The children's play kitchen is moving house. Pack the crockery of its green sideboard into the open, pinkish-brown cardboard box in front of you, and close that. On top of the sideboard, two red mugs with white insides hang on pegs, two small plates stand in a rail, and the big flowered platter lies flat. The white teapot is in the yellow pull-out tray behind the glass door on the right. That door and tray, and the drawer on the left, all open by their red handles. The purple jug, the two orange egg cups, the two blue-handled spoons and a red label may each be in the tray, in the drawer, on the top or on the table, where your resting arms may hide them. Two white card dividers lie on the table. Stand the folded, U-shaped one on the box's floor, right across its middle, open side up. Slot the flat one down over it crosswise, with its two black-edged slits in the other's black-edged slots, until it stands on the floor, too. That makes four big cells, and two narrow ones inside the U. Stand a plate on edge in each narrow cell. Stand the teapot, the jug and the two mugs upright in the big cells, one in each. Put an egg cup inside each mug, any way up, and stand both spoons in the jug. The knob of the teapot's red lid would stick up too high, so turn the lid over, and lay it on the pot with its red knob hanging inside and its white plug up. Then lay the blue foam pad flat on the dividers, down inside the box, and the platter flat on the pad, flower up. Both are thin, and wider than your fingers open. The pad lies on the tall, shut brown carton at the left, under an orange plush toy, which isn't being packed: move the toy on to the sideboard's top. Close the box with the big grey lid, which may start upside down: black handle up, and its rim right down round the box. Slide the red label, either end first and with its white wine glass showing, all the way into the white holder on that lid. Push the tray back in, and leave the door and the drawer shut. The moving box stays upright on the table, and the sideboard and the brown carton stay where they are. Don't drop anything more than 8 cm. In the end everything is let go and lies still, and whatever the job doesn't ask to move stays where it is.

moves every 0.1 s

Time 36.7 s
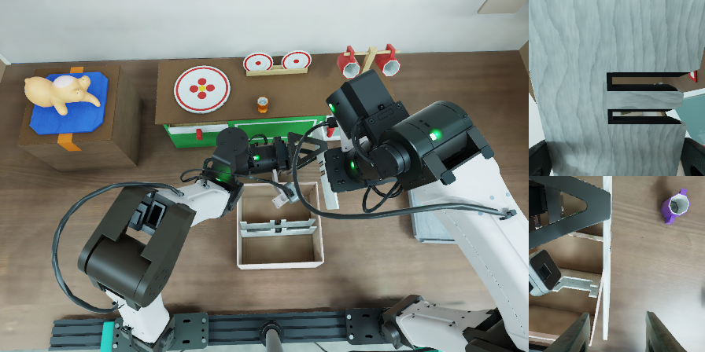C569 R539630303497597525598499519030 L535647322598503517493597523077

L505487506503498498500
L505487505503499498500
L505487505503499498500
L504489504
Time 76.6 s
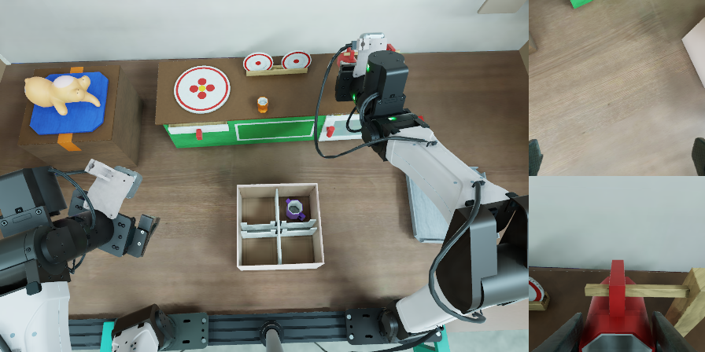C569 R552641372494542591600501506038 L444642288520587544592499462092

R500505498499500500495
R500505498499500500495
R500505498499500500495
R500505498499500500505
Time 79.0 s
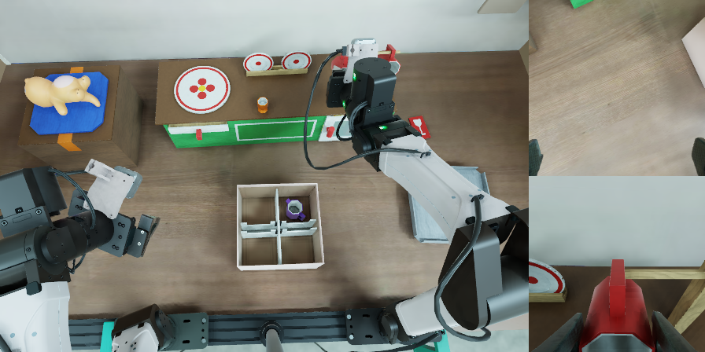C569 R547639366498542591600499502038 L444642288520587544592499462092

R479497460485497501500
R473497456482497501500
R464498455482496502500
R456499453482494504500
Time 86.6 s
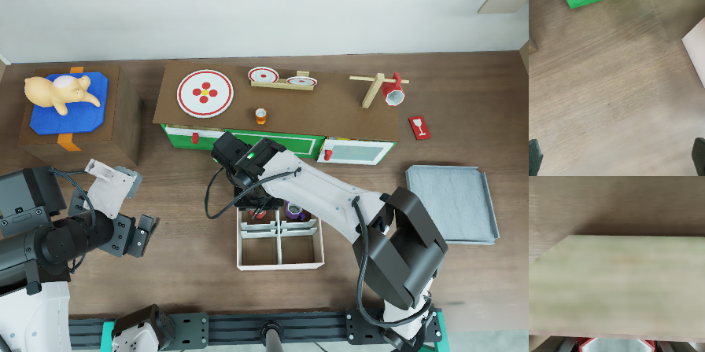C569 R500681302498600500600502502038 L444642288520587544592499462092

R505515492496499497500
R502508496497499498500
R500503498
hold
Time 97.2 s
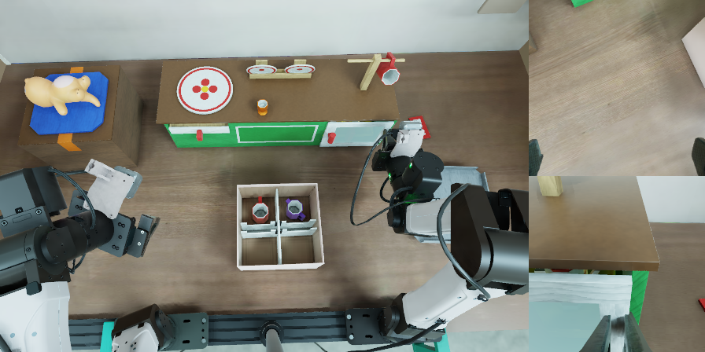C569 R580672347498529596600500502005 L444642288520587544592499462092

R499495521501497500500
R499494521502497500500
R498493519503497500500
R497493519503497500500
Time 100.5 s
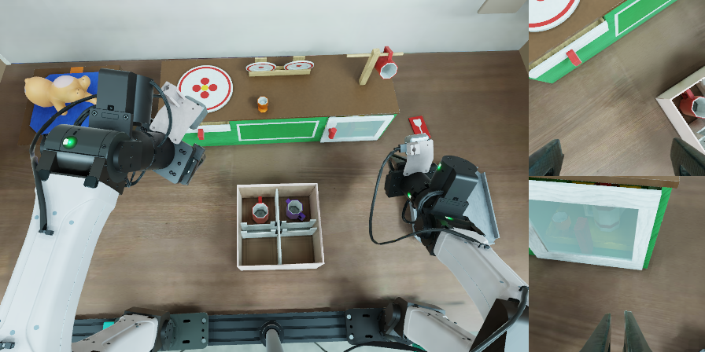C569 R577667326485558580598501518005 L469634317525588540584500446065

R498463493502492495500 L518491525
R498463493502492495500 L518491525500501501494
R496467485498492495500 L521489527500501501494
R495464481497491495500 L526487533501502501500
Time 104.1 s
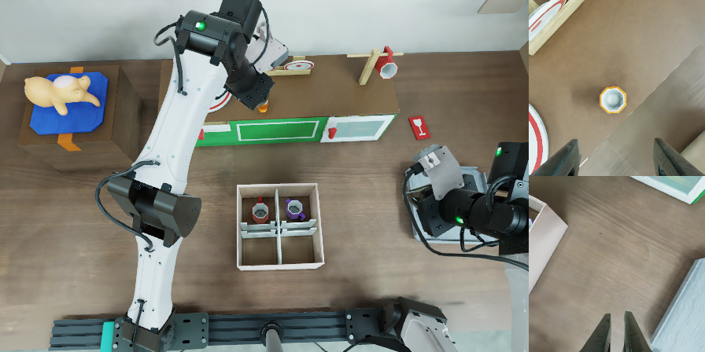C569 R571640295477587544588500547005 L500642352526593526572499431044

hold
L502510505501498500500
L504518509502497500500
L504523507501496501500
L501508501502497501500
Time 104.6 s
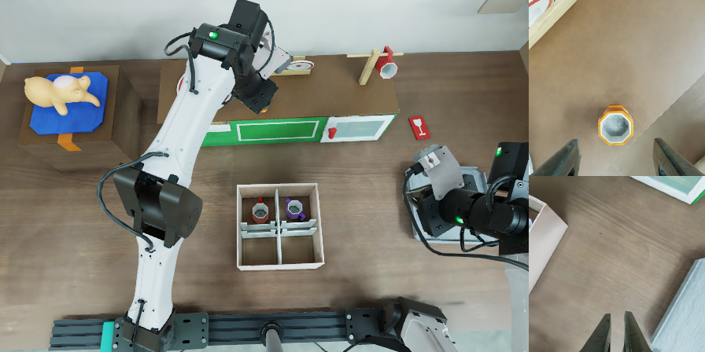C569 R571640295477587544588500547005 L502653355526593525574498432044

L499499500503498501500
L499494501503498500500
L499493502504499500500
L499495502504499500500
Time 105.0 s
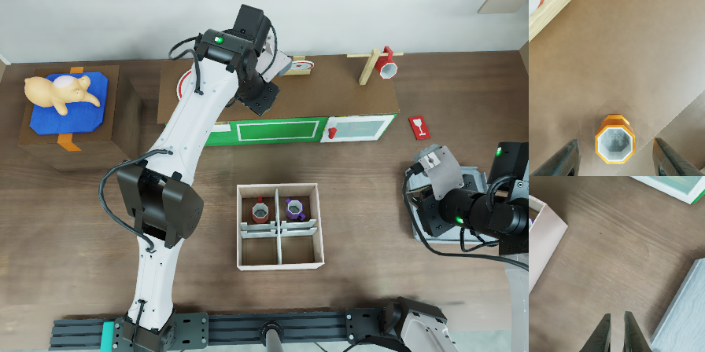C569 R571640295477587544588500547005 L503655356525593526574498433044

L499498500
L499497499
L499494500502499500500
L499494501
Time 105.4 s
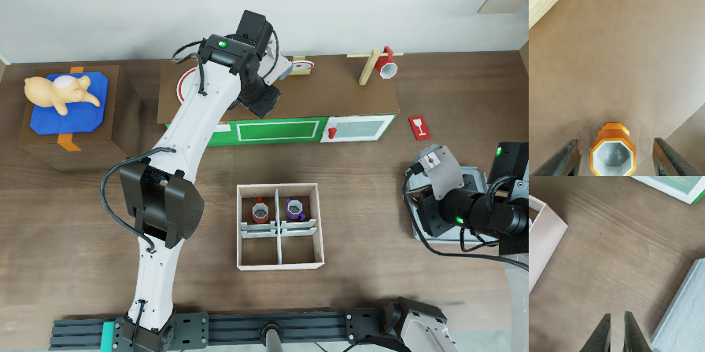C569 R571640295477587544588500547005 L504658356525594525575498433044

L498493501
L498493501
L498493501
L498493501
L498493501
L498493501503500500495
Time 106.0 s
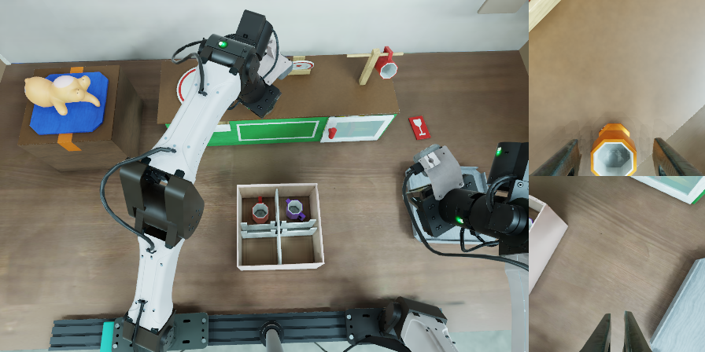C569 R571640295476587544588500547005 L504658356525593526575498434044

L498493500502500500495
L498492498502500500494
L498491499502500500494
L499492500502500500494
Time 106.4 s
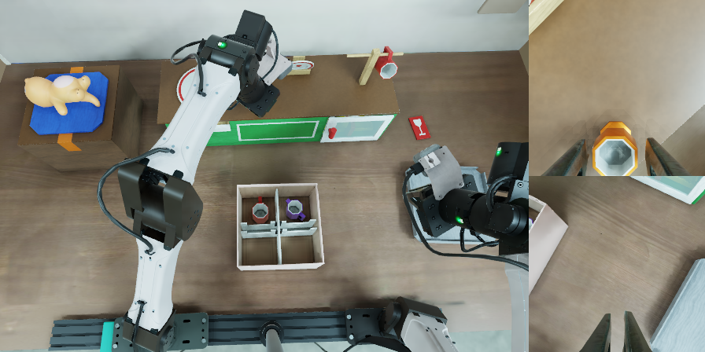C569 R571640295476587544588500547005 L504657356525593527575499434034

L499495500501500500494
L500498500500500500494
L500499500500500500494
L500499500500500500494
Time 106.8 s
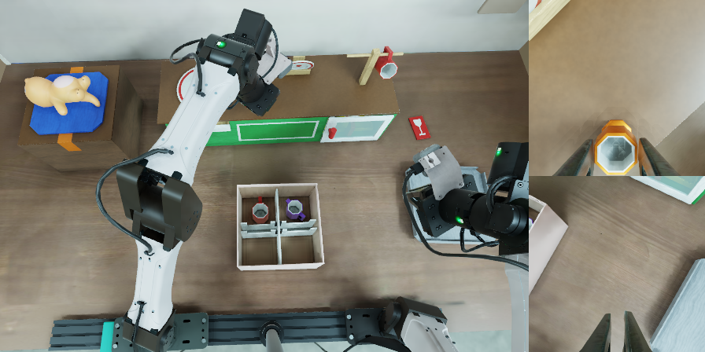C569 R571640295476587544588500547005 L503657356525593527575499434025

L500499500500500500494
L500499500500500500494
L500499500500500500495
L500499501500500500495
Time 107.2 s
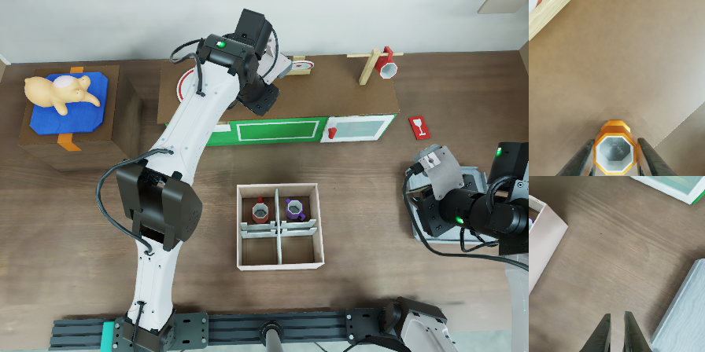C569 R571640295476587544588500547005 L503657356525593527575499434024

L500499500500500500507
hold
hold
hold
L501484502504500498500
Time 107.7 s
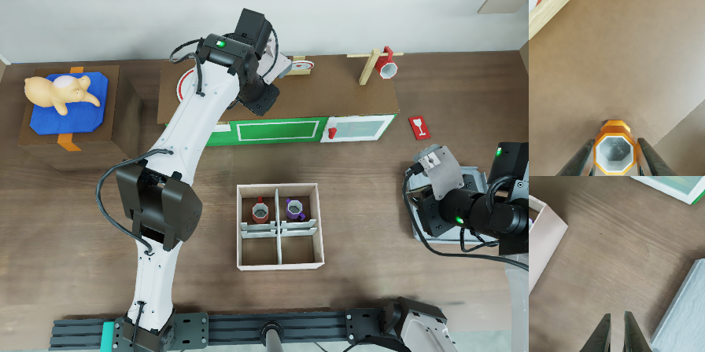C569 R571640295476587544588500547005 L503657356525593527575499434024

L501470503507500497500
L500460499506498498500
L499454495503495499500
L499463488502489499500
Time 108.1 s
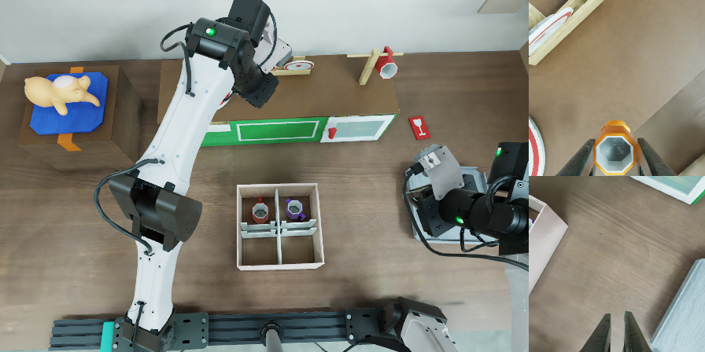C569 R571640295476587544588500547005 L503642354526591533577502436024

L502483486501484498500
L501508471495481500500
L498508461495480500500
L497502471497484500500
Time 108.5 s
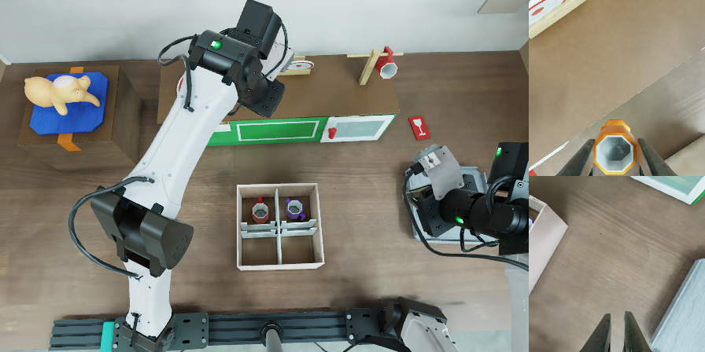C569 R571640295476587544588500547005 L504640345522591535585500448024

L495501470498485499500
L494509468498484500500
L495515462496484501500
L497514460498484500500
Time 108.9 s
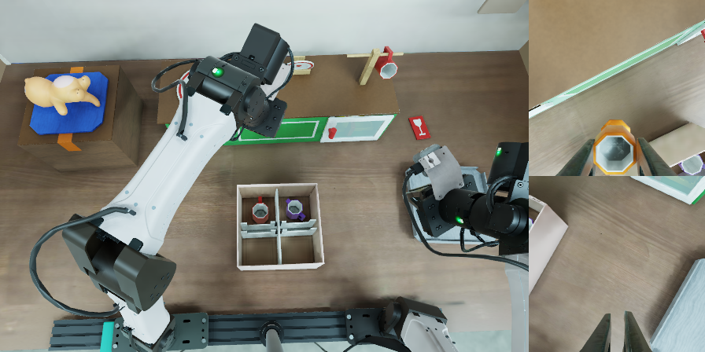C569 R571640295476587544588500547005 L504640334518591537591499459024

L496514460498484500500
L494516459498484501500
L495518461498483501500
L495521461498482501500
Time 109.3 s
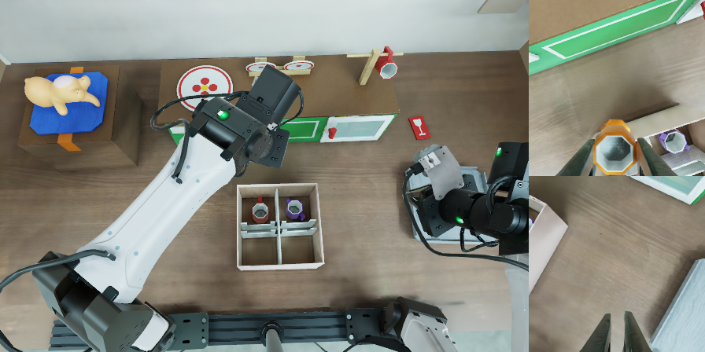C569 R571640295476587544588500547005 L504642320513592538596498471024

L494522462498482501500
L493524463499481500500
L493526464499480500500
L493526467499480501500
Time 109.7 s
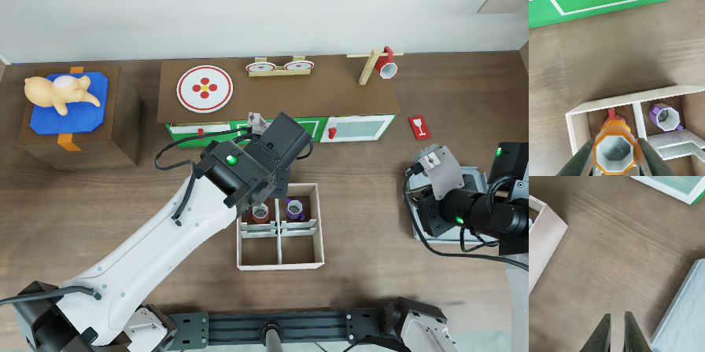C569 R571640295476587544588500547005 L503647306508592538599497485024

L493529474499478501500
L493529481499478501500
L493528485499479501500
L493521491500485501500
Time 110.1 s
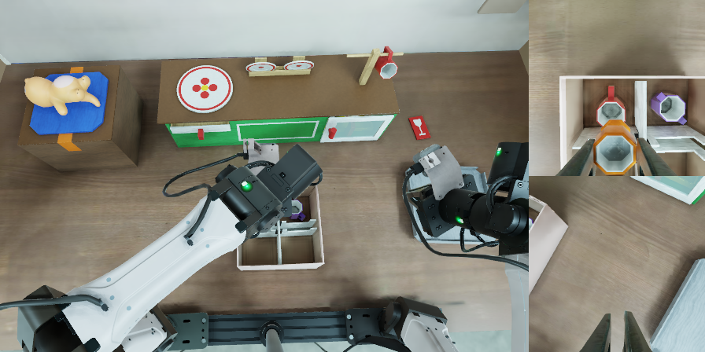C569 R571640295476587544588500547005 L503654299502593537600496503024

L494520496500490502500
L494521499500494503500
L494522499499496503500
L494522498499498504500
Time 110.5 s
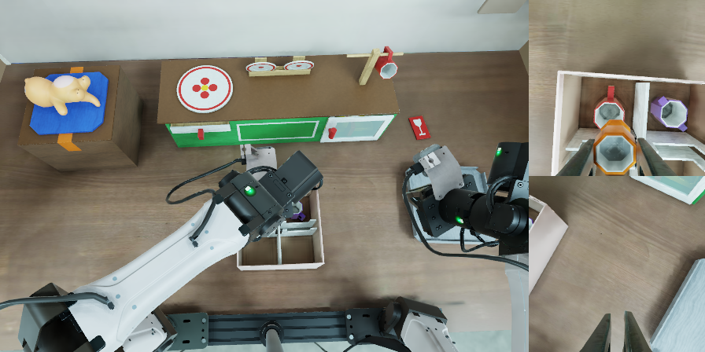C569 R571640295476587544588500547005 L503656299501592538599495509024

L494522498498498505500
L494522498498499505500
L494523498498499505500
L494524497498499505500
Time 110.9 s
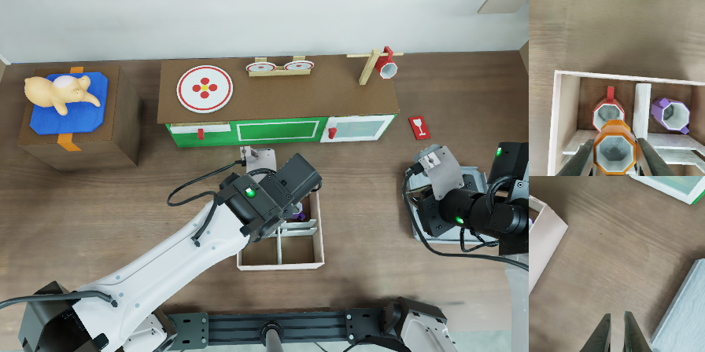C569 R571640295476587544588500547005 L503658299502592539599494509024

L494522497498499505500
L494519497498499505500
L494517498498499505500
L494517498498499505500
L494517498498499505500
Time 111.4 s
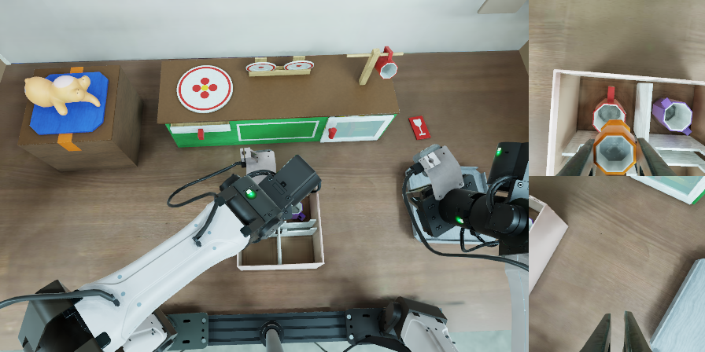C569 R571640295476587544588500547005 L503660299501592539599495509024

L494517498498499505500
L495514498498499505500
L497510499498500503500
L499505500
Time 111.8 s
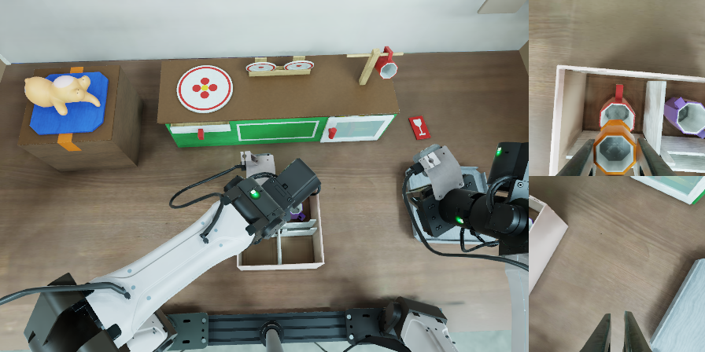C569 R571640295476587544588500547005 L502663298497593537599499510024

L499502500
hold
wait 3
L501508499
L502515498
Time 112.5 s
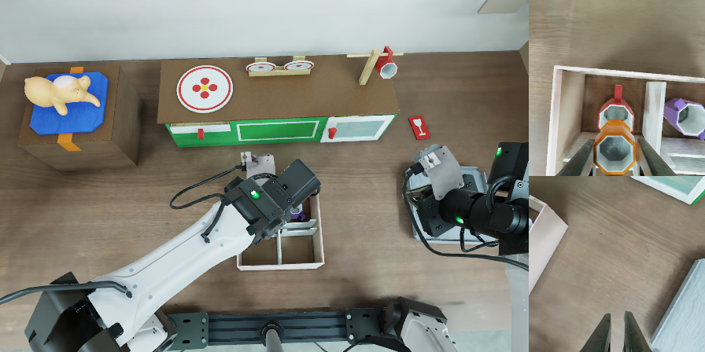C569 R571640295476587544588500547005 L502665299498593537599498510024

L501522497
L500524497
L500523497
L500520497
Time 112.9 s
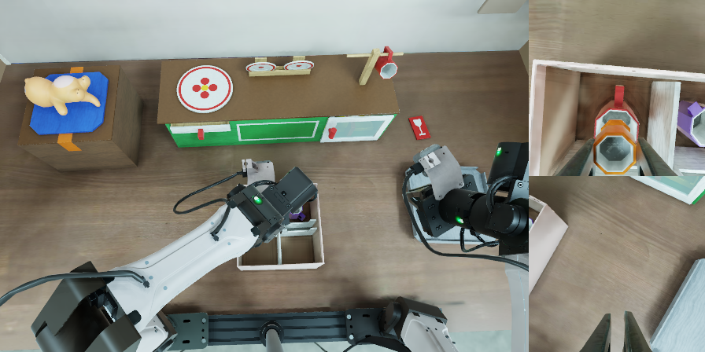C569 R571640295476587544588500547005 L502673299497593537599499510024

L500516497
L501510497
L501508498
L502507499
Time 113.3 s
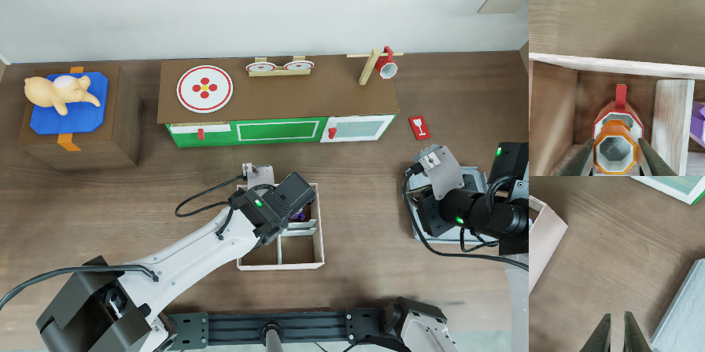C569 R571640295476587544588500547005 L502677298497593537600499510024

L502508499
L501509498
L501509498
L501508498
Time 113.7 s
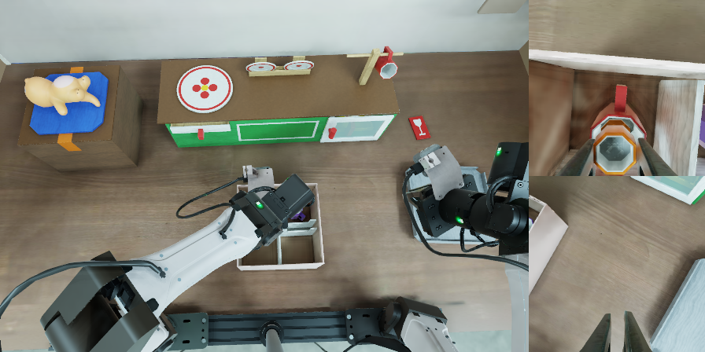C569 R571640295476587544588500547005 L502680298497593537600499510024

L502505499
L502502499
L502500499
L502500499
L502500499
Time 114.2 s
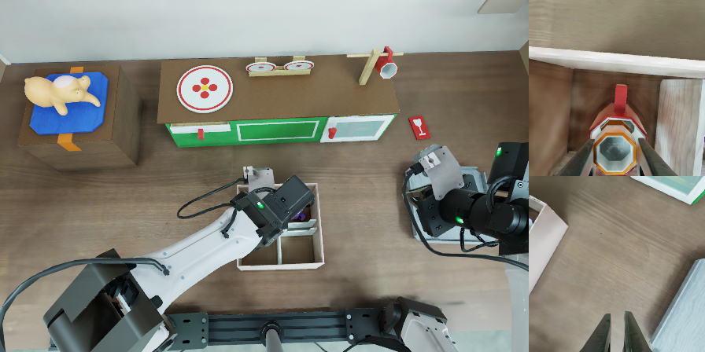C569 R571640295476587544588500547005 L502681298497593537600499510024

hold
hold
hold
hold
L500500500499500500514
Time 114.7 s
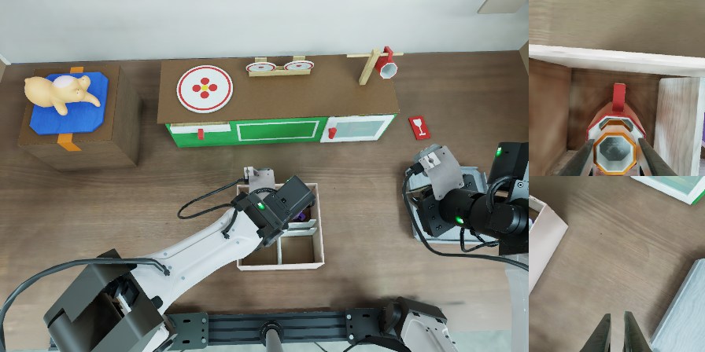C569 R571640295476587544588500547005 L502681298497593537600499509026

L500499500499500500508
hold
hold
hold
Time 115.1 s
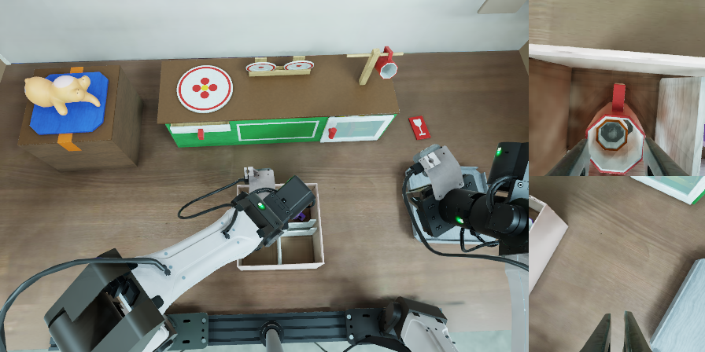C569 R571640295476587544588500547005 L502681298497593536600499509032

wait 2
L502488501502500496500
L503477502505500493500
L503465502506500493500
L503455502505500494500
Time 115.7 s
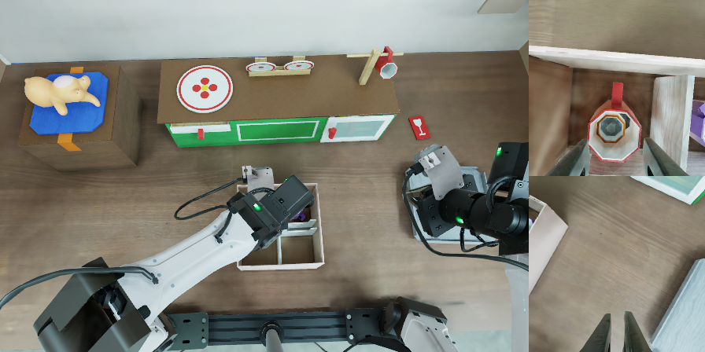C569 R571640295476587544588500547005 L502676297499593537600497509032

L504448510508500496508
L506444519513501497508
L503446536517501499514
L499449550519501501510
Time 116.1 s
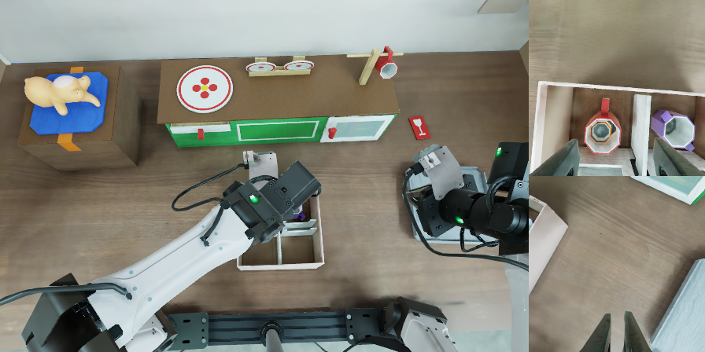C569 R571640295476587544588500547005 L504662303502589546599493508047

L496458552517501503512
L495468551515501504508
L495477546512502505500
L496480546511502505508
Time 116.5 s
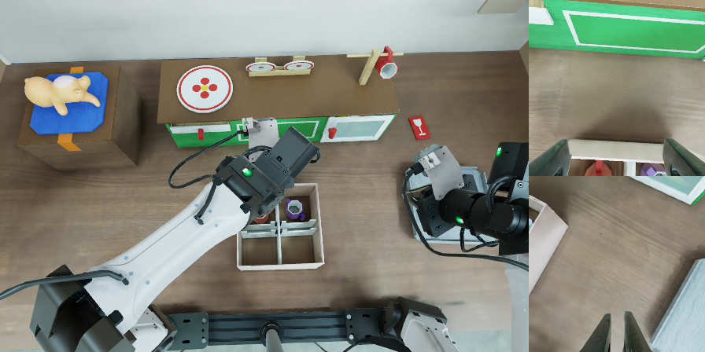C569 R571640295476587544588500547005 L504653319502582557599492508058

L496479547511502505508
L496480546510502505500
L496481546510501505508
L496481547510501505507
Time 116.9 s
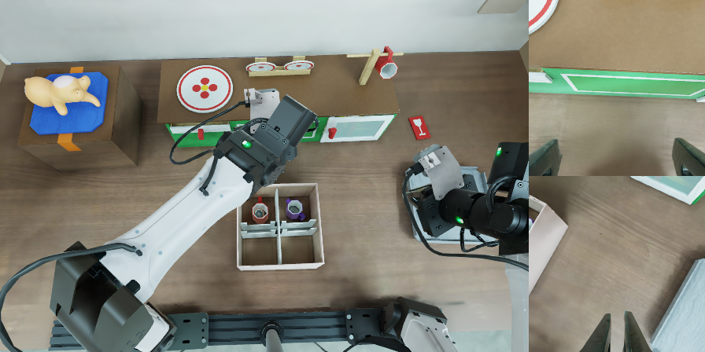C569 R571640295476587544588500547005 L505648333501577564600494506069

L496482546510501504500
L495484547511501504509
L495485547511501505509
L495487546510501505500
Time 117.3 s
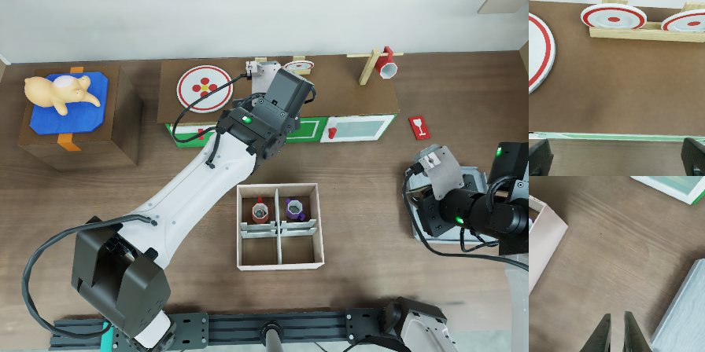C569 R571640295476587544588500547005 L505645348500570571600494505079

L494491544511501506500
L494493540512501505500
L493496533511501506500
L493497527509501506500
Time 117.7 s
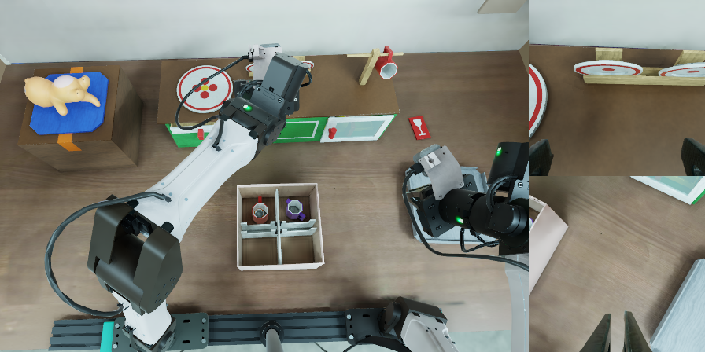C569 R571640295476587544588500547005 L505644359500562578600495503079

L493497522507500505500
L493499518504500504500
L494499516503500503500
L495498515503500502500
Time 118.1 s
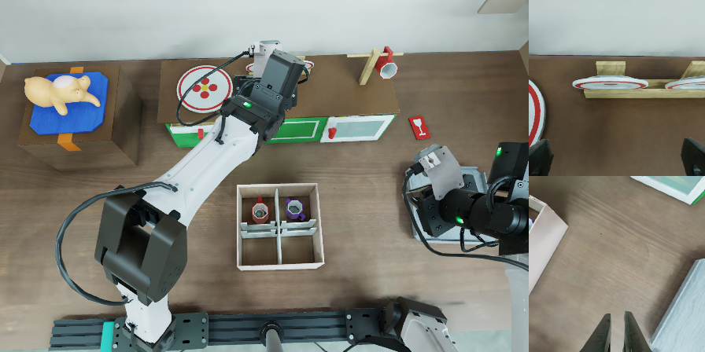C569 R571640295476587544588500547005 L504646364499560580600498502079

L497497514503500501500
L498498514
L498498514
L497498513
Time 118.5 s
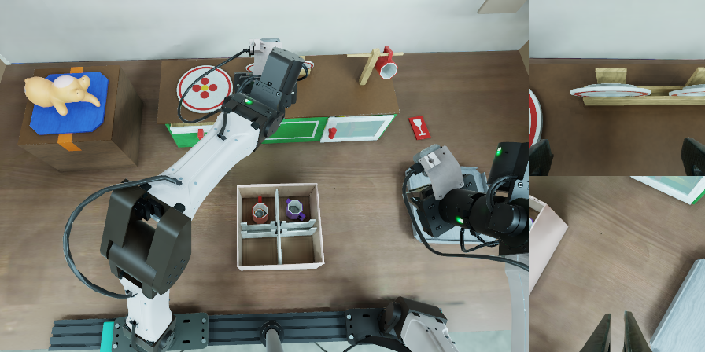C569 R571640295476587544588500547005 L504647367498559581600499503079

L498497510
L498495508
L499494507
L499493506
L499494506
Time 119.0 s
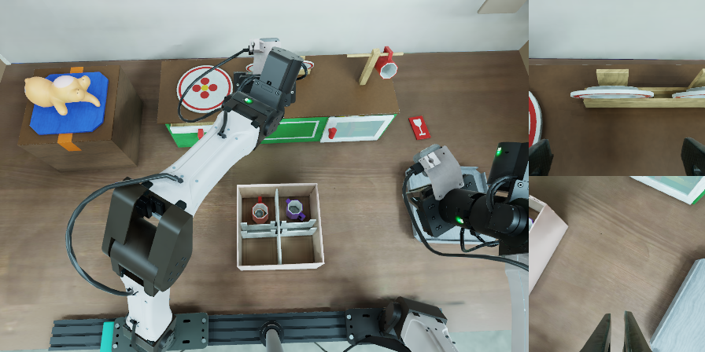C569 R571640295476587544588500547005 L504648368498559581600499503079

L499494506
L499496505
L499498503
hold
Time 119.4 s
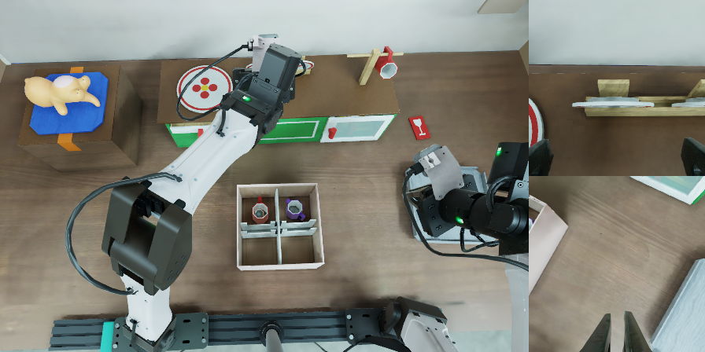C569 R571640295476587544588500547005 L504646369498558582600499502079

hold
hold
hold
L499504506
L497508512
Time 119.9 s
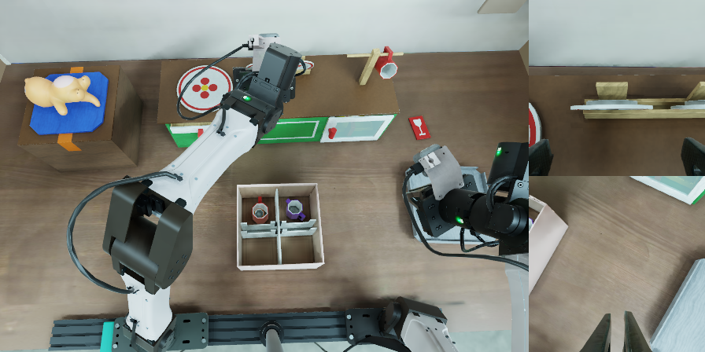C569 R571640295476587544588500547005 L504647370499557582600499502079

L497512515499500501500
L497514515
L499511514
L500509513
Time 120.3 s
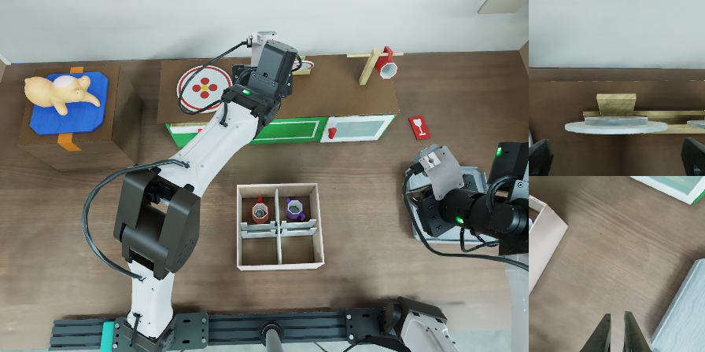C569 R571640295476587544588500547005 L503651376498558581600500503079

L500505509
L500505508
L500505507
L500505508
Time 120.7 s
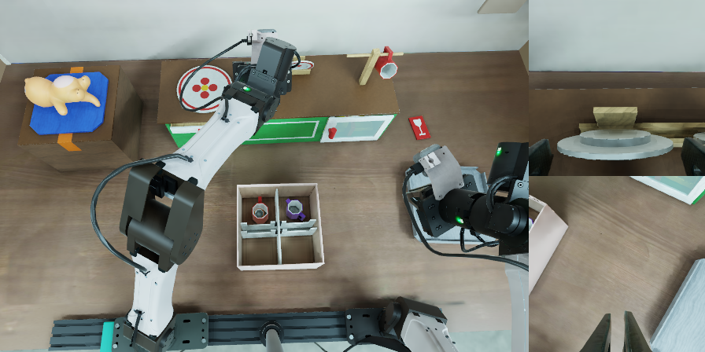C569 R571640295476587544588500547005 L503653379498558582600500502079

L500504505
L500504504
L500504505
L500505507
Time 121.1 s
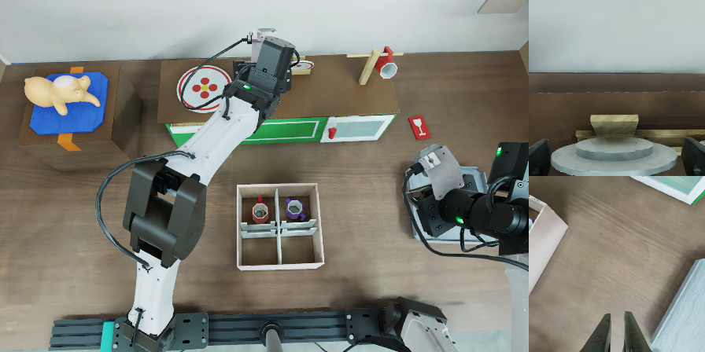C569 R571640295476587544588500547005 L503654380498558582600500502079

L499505506
L499504503
hold
hold
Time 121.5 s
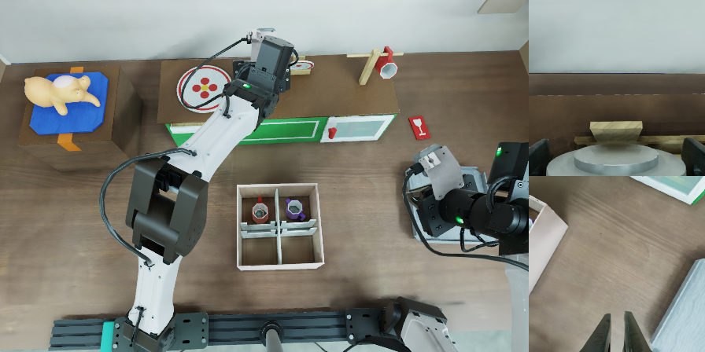C569 R571640295476587544588500547005 L502655382498558581600500502079

hold
L500500500499500500495
L500500500499500500495
L500501500499500500490
L499503499499499500490
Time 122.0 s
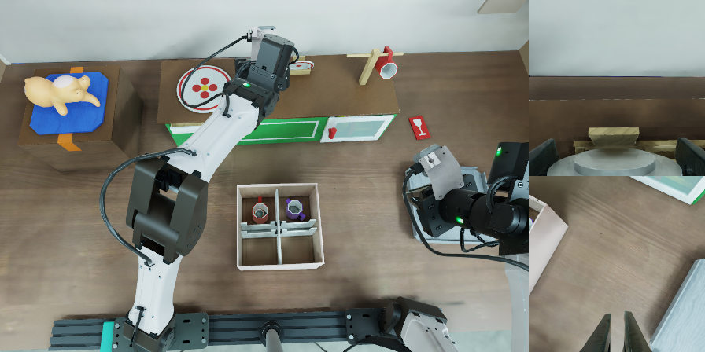C569 R571640295476587544588500547005 L503654382499557582600499502071

L499504498499499500490
L499503498499500500495
L499503498499500500495
L499503499499500501495
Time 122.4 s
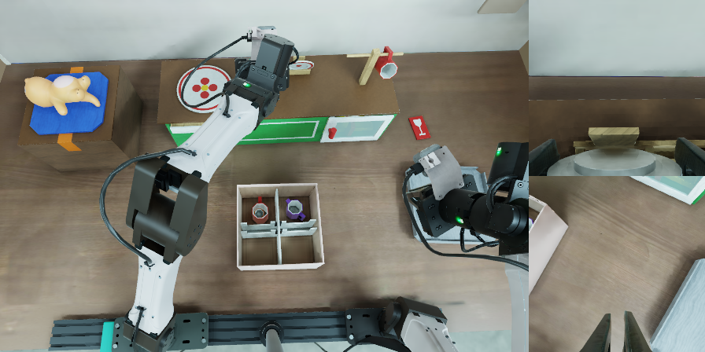C569 R571640295476587544588500547005 L503654382499557582600499502071

L499503499499500500505
L499503499
L500503499
L500503499
L499503499
L499503499
L499503499
L500503499
L499503499
L499503499
L499503499
L499502499
R485501506502494504500 L499493498501499500500
R471501511504489508500 L499484498502499499500
R471503509503489509500 L499483498
R467507508501488511500 L500480498503500498500
